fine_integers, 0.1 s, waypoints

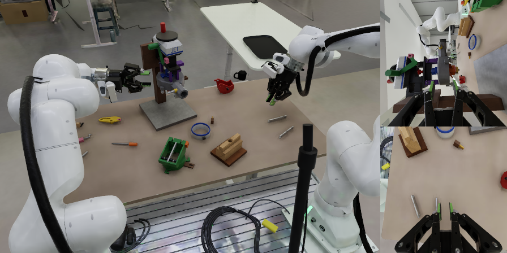R 471 -403 92, -5 40 -91, 99 11 -1, 25. L 625 119 210, -32 -95 1, 1 -1 -100, 53. Camera -397 231 834, 72 -21 -66, -28 -96 0
47084,-40340,9226,-18705,-20825,-3817,2540,62534,11889,21008,-3455,-20405,20569,5305

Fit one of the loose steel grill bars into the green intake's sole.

45853,-43451,7284,-19199,-21278,-3359,2587,62570,11914,21012,-3453,-20401,20579,5291
